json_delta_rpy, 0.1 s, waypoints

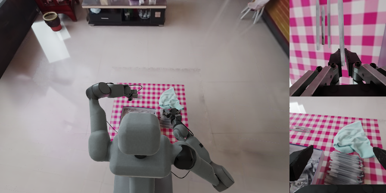R 420 -205 270, 80 13 -58, 15 -99 -2, 100. L 605 148 87, 26 -6 -96, -96 -5 -26, 8. Camera -134 -32 1446, 49 3 -87, 5 -100 -1

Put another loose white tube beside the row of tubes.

{"left": {"position": {"x": 45.3, "y": -4.5, "z": -16.7}, "rotation": {"roll": -1.0, "pitch": -4.3, "yaw": -3.3}, "grip": 0.00}}
